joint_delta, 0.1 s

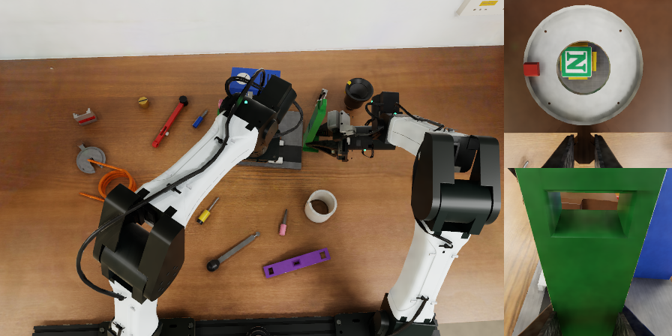R joints -7 129 80 -29 -76 -85, 430 -132 74, 15 95 -26, 99 -13 10, 30. L joints -35 119 101 -60 -8 -28, 380 11 114, 24 -2 -97, -10 -99 -1, 16. Camera 70 30 787, 37 -2 -93, -3 -100 1

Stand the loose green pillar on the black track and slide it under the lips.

R527494458561519581470 L504501503500504511484
